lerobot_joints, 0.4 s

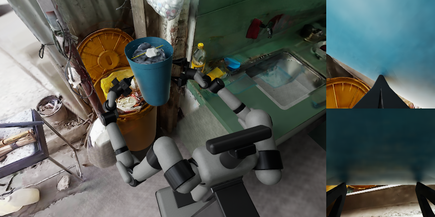R joints -15 31 -17 -121 -30 -11 -31, 590 10 248, 60 80 -6, 27 -13 95, 89. L joints -3 28 22 -113 15 -9 -65, 591 216 254, 58 -81 2, -64 -48 -60, 0. Torso joints 709. Base. Camera -111 254 991, 53 -15 -83, -29 -96 -1
{"right_j1.pos": -14.8, "right_j2.pos": 30.7, "right_j3.pos": -17.2, "right_j4.pos": -121.2, "right_j5.pos": -29.7, "right_j6.pos": -11.4, "right_j7.pos": -30.8, "right_grip.pos": 99, "left_j1.pos": -2.7, "left_j2.pos": 27.6, "left_j3.pos": 21.5, "left_j4.pos": -112.6, "left_j5.pos": 15.5, "left_j6.pos": -9.4, "left_j7.pos": -65.3, "left_grip.pos": 0, "t1.pos": 709.2, "forward.pos": 0.0, "left.pos": 0.0, "turn_left.pos": 0.0}

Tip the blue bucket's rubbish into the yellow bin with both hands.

{"right_j1.pos": -16.9, "right_j2.pos": 27.8, "right_j3.pos": -20.5, "right_j4.pos": -121.1, "right_j5.pos": -26.8, "right_j6.pos": -5.0, "right_j7.pos": -35.5, "right_grip.pos": 98, "left_j1.pos": -2.2, "left_j2.pos": 28.6, "left_j3.pos": 24.7, "left_j4.pos": -111.1, "left_j5.pos": 17.0, "left_j6.pos": -10.6, "left_j7.pos": -67.0, "left_grip.pos": 0, "t1.pos": 709.2, "forward.pos": 0.0, "left.pos": -0.1, "turn_left.pos": -0.2}
